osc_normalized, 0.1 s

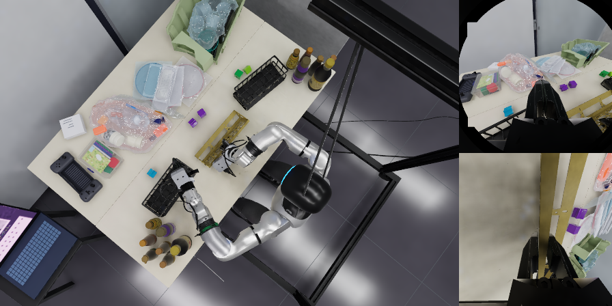R 333 6 46, 55 -2 -83, 83 -2 55, 10. L 420 174 209, 90 -39 -20, -40 -92 0, 0. Camera 157 174 1410, 10 -12 -99, -78 -62 0

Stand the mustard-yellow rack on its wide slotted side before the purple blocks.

[0.055, -0.002, -0.003, 0.002, -0.052, 0.010, 1.00, 0.000, 0.000, 0.000, 0.000, 0.000, 0.000, 1.00]
